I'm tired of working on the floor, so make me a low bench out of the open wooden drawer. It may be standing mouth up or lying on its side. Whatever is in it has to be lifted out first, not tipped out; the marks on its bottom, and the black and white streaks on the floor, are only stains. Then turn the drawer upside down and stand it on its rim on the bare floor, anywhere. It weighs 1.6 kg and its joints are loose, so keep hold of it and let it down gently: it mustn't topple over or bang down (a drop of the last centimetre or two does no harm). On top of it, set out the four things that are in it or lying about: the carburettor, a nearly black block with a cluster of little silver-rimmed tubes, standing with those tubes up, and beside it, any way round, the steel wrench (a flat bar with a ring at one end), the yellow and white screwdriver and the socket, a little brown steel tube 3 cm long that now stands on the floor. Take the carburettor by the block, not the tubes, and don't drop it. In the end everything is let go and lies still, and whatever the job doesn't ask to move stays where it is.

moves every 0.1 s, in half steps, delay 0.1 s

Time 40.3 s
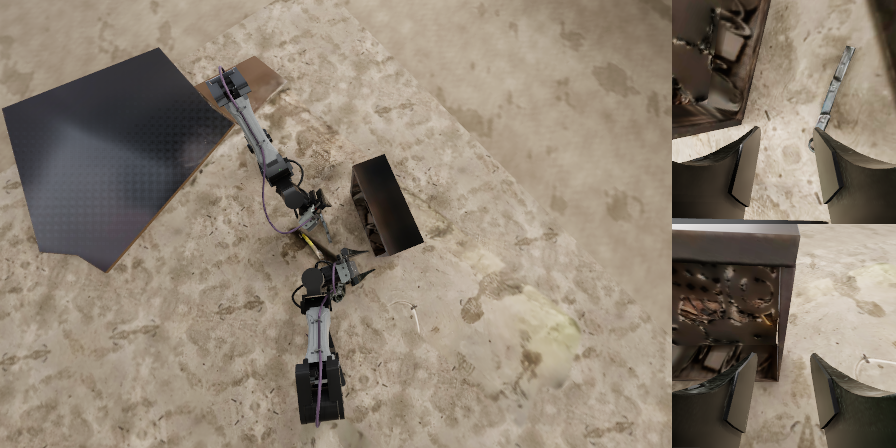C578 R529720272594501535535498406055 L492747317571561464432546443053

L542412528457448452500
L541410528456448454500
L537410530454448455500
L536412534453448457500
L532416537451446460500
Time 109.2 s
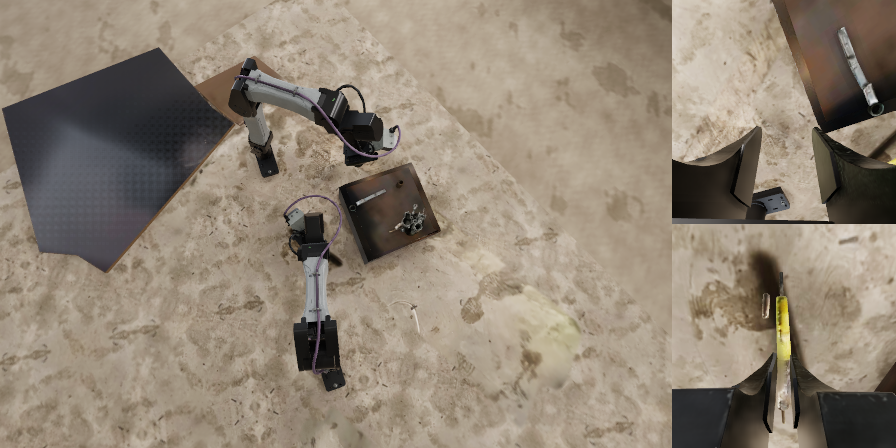C578 R477753292469588536577501563013 L522716354549587499495501400051

R504438480
R504458480
R503458488
R502456496506500500490
R502454501508500501490
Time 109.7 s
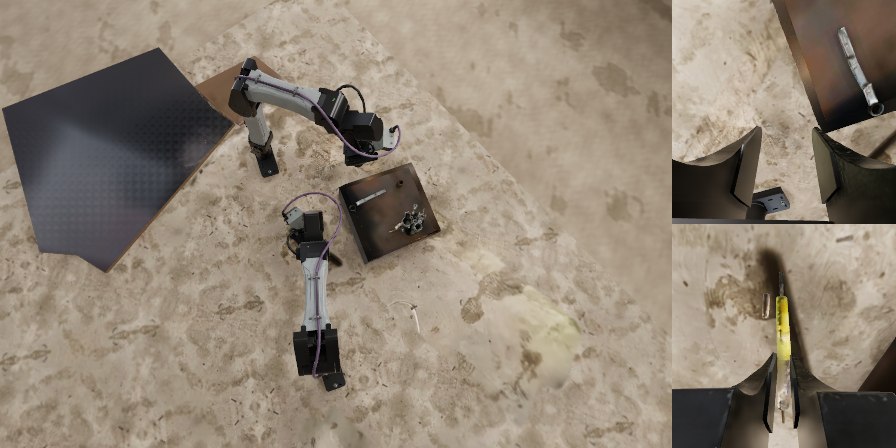C578 R477749290470589533577503563013 L522716354549587499495501400051

R500456504510500502490
R501462507508500501490
R500480504
R502496501
R501506498
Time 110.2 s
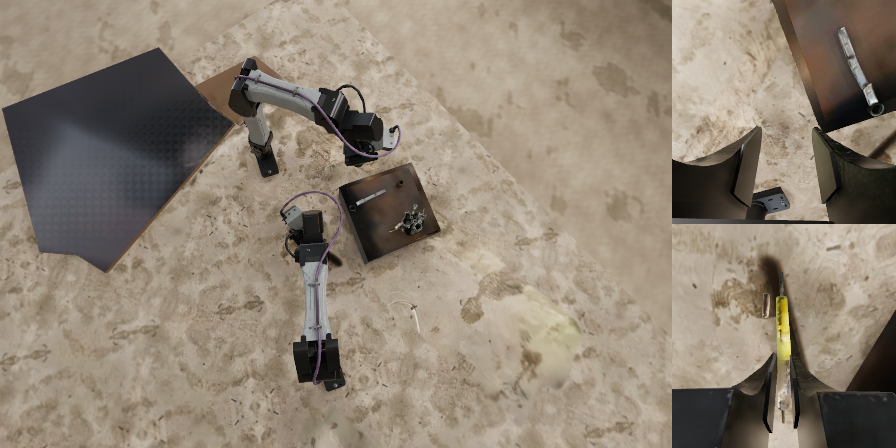C578 R477742290469588537577500563013 L522716354548587499495501400051

R501506498
R500506500
R500506500
R500506500
R500506500
R500506500
R500506500
R500506500
R500506500
R498504499
R498504499
R500504500
R500504500
R500504500
R515498506498512499490
R533494514498524499490
R552488521496538498490
R571480532494550498490
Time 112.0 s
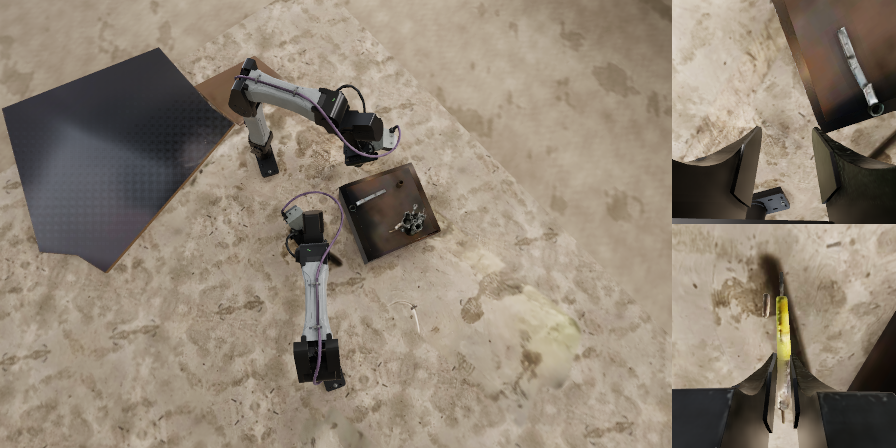C578 R478742290470588537580502560013 L522716354549587499495501400051

R581476535495558496490
R582480532493560495490
R581484525491562496490
R581486525491562496490
R583484525493562497490
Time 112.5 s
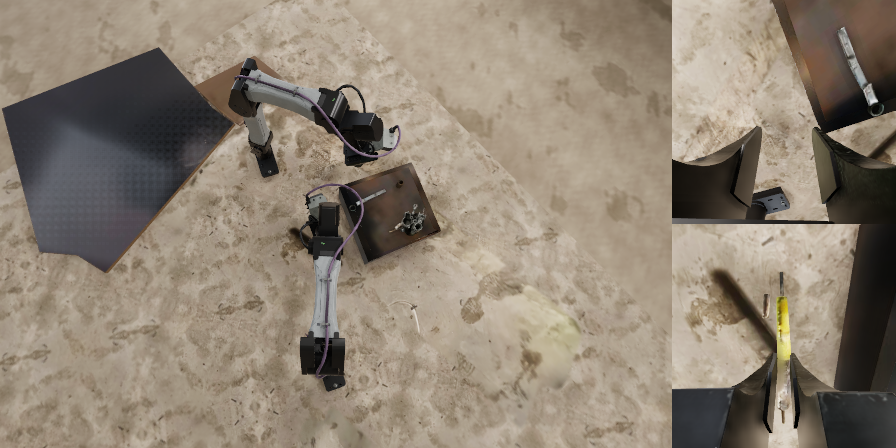C578 R492737297483588544595502532013 L522716354549587499495501400051

R583484524493562497490
R586484522493562497490
R586484522495562496490
R587484521495564496490
R587484521497564497490
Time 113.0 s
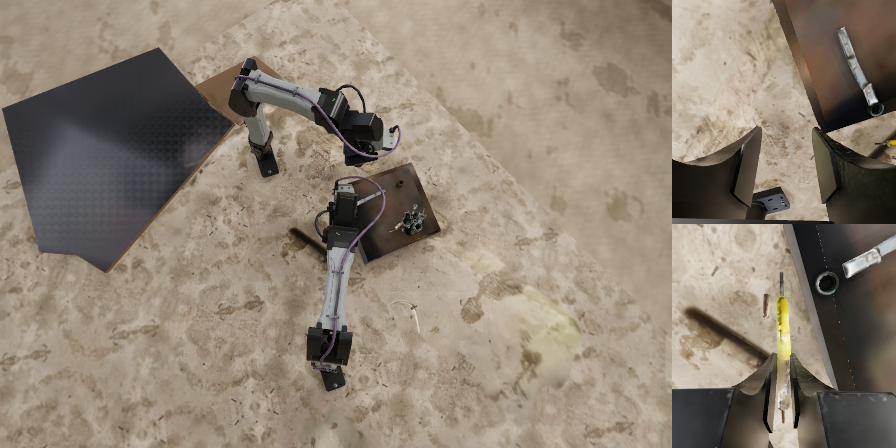C578 R506733304499588547600502498013 L522716354549587499495501400051

R586484522497564497490
R589484521499564497490
R589486520499564497490
R590486518500564496490
R590486518500564496490
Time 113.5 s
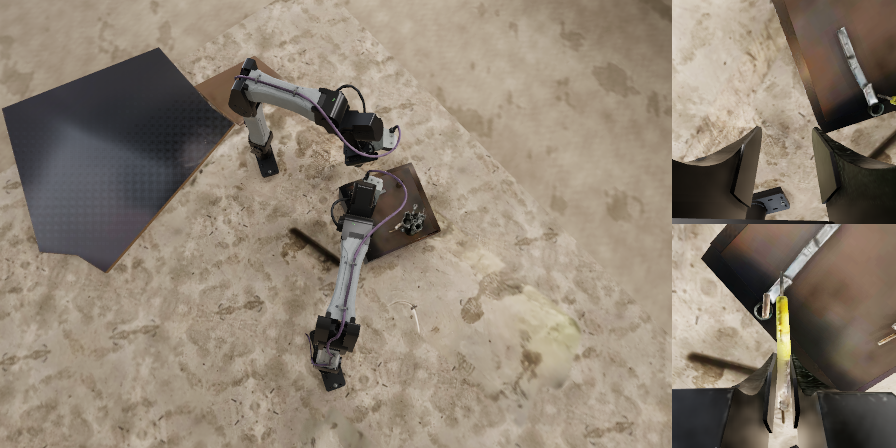C578 R521728310515587547593503464013 L522716354549587499495501400051

R591486516502564496490
R591492516502564496490
R592498512500564496490
R579532507495556496490
R565564499488546497490
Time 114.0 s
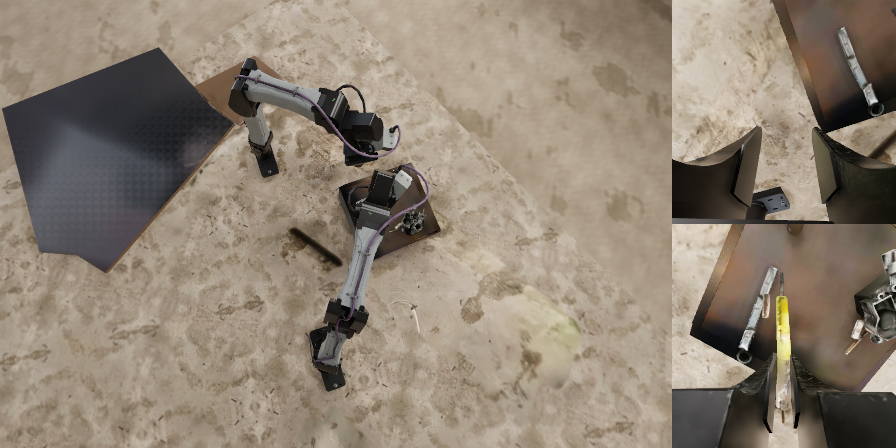C578 R536724317531584544575506435013 L522716354549587499495501400051

R543588490481532499490
R530590491481522499490
R523570492488516497490
R519554491493512495490
R521544496496510494490
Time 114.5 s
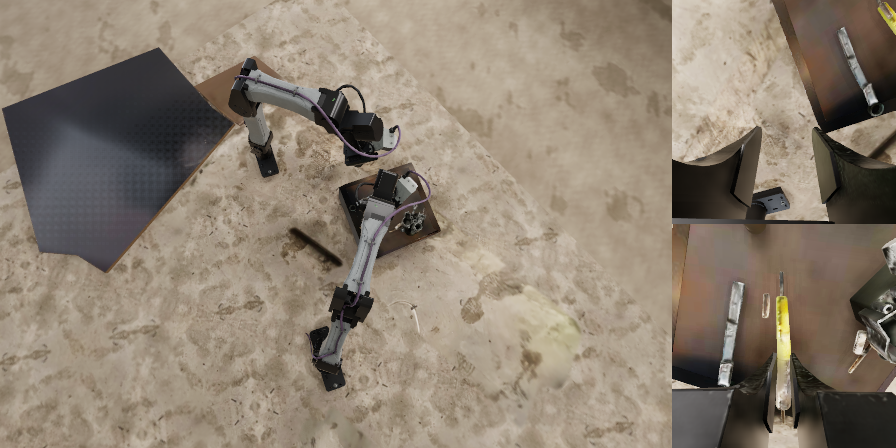C578 R540738317534589532566502425013 L522716354549587499495501400051

R523528501499510491490
R526514506504508491490
R523520503502508490490
R522518500501508492490
R522518500501508492490
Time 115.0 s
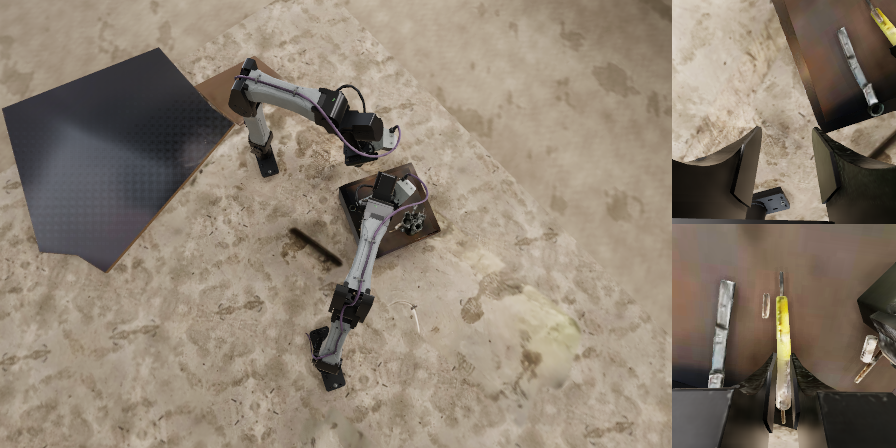C578 R540741316533589531566501425013 L522716354549587499495501400051

R522518500499508493533
R522518500499508493533
R522518498499508493526
R521518496497508492500
R519518495497508492500
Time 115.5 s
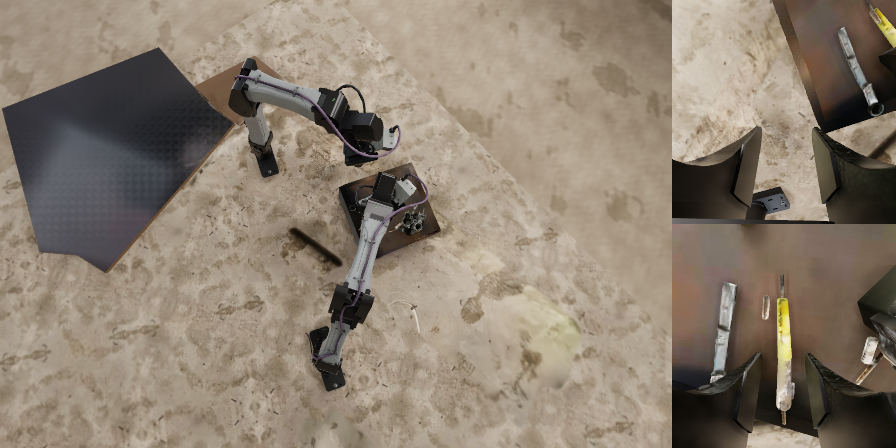C578 R540741317534588532566502425045 L522716354549587499495501400051

R519518495497508492500
R519518495497508492500
R519484497501508492500
R519452497504508491500
R516410487508506490500
R509372478513506490500
R496386446508506492500
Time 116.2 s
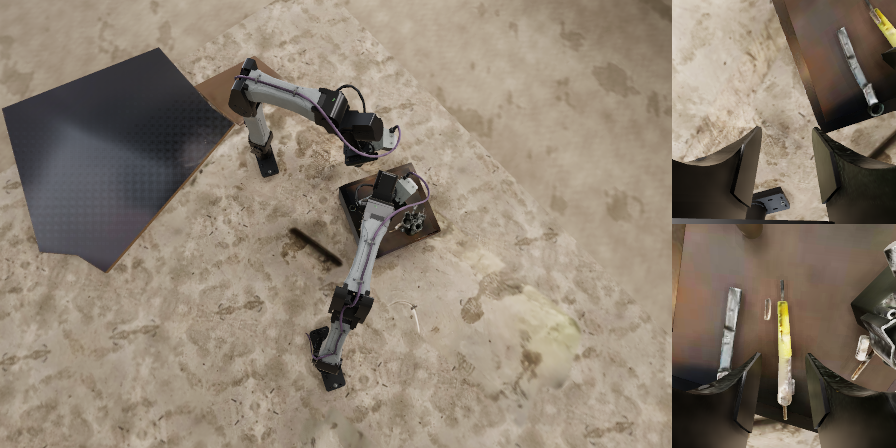C578 R541737318536587534565503424045 L522716354549587499495501400051

R484402418502504494500
R477416399500504494500
R475434397500504496500
R475450403500504496500
R476460412500502496500
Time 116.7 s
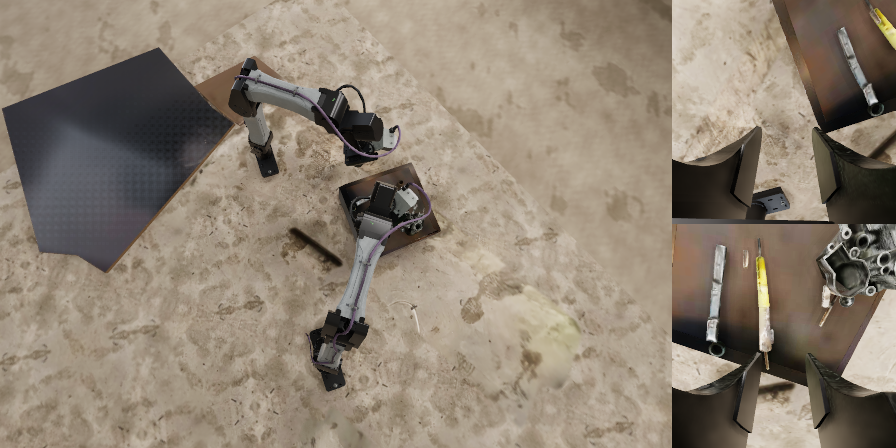C578 R536725303536587533565502424045 L522716354549587499495501400051

R487464443502502494500
R487462447505502493500
R486464445505502493500
R481466436502502494500
R484460444505502493500
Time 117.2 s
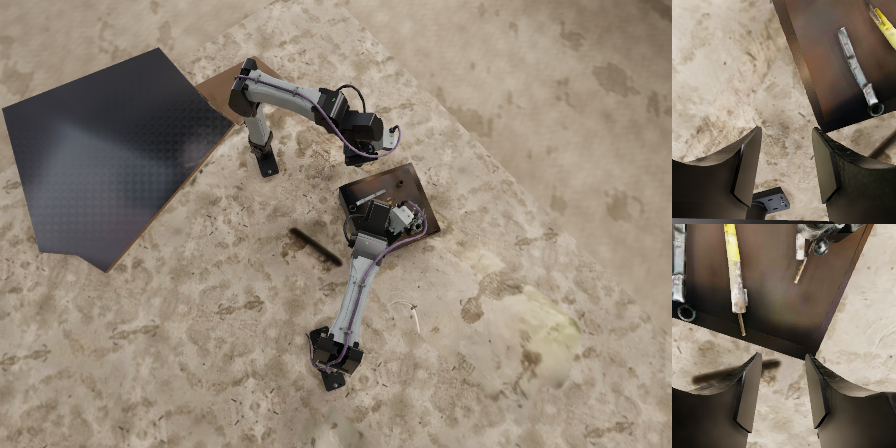C578 R532724289535589530565500424045 L522716354549587499495501400051

R491462459505502493500
R492472462502502494500
R490478466
R491480464
R492476466
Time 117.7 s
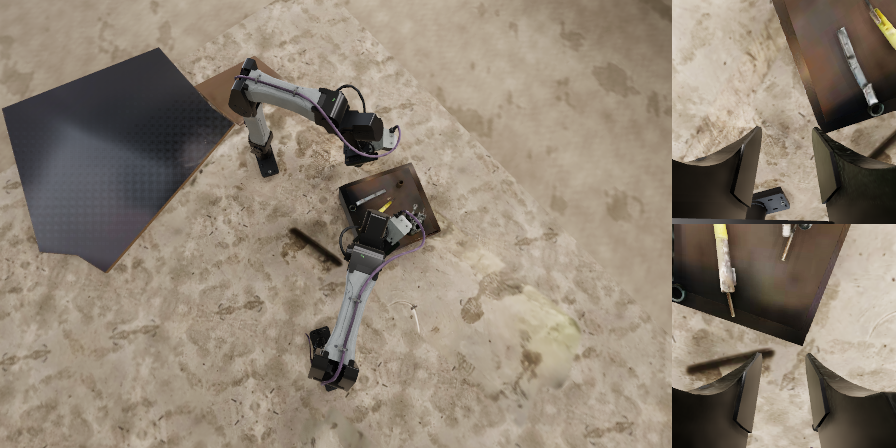C578 R530722283535589530565500424045 L522716354549587499495501400051

R491472468502502494500
R491474468
R490476468
R491480470
R493480475
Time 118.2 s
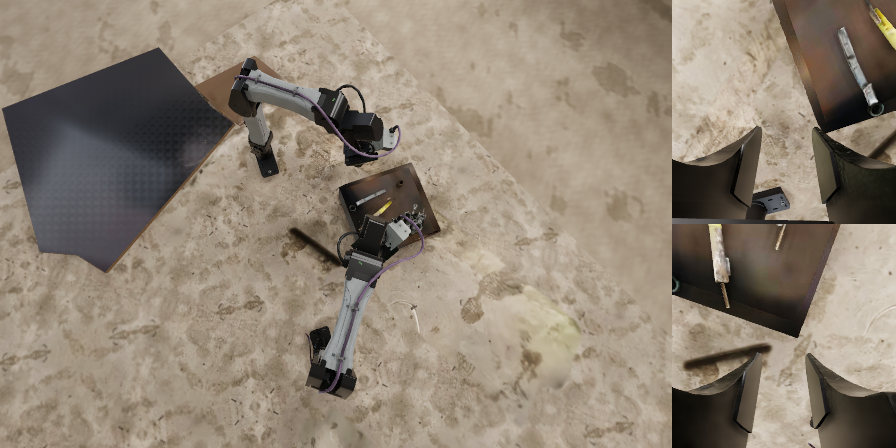C578 R529720280535588531565501424045 L522716354549587499495501400051

R493480480
R495482481
R495482481
R495482481
R495484485
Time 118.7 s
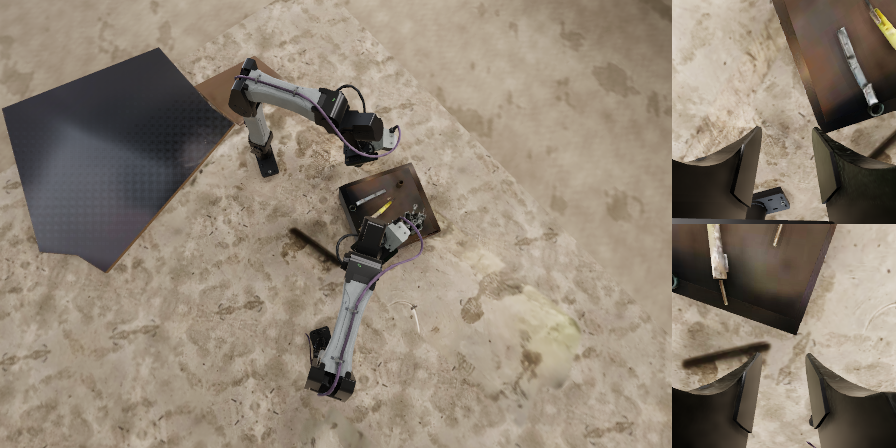C578 R528720278536588531565500424045 L522716354549587499495501400051

R498490488
R500498494
R502504496
hold
hold
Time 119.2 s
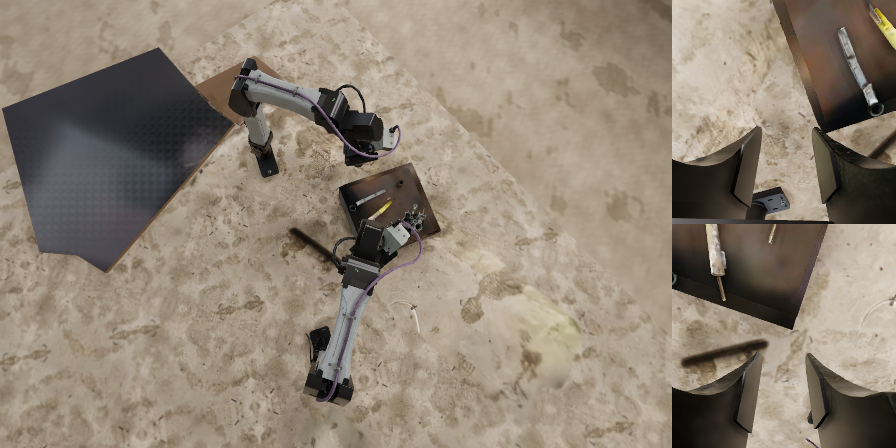C578 R528718277538587531564499423045 L522716354549587499495501400051

hold
hold
hold
hold
hold
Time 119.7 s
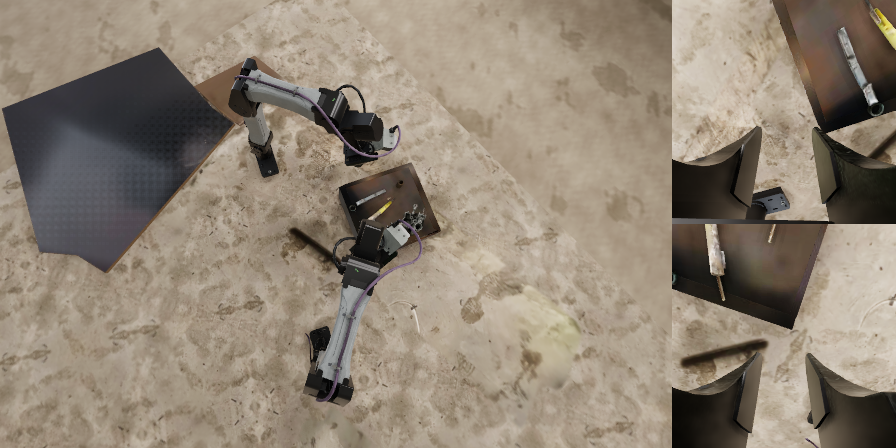C578 R528718277538587531564499423045 L522716354549587499495501400051

hold
hold
hold
hold
hold
